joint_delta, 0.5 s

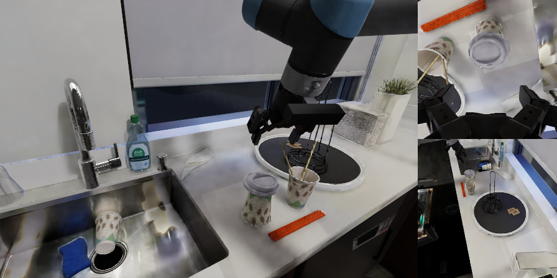R joints -162 -70 72 67 103 31, 478 238 260, 40 -11 -91, 26 97 0, 85. Camera 129 555 457, 84 -35 -41, -37 -93 3

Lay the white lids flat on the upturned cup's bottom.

R500497498503500500501
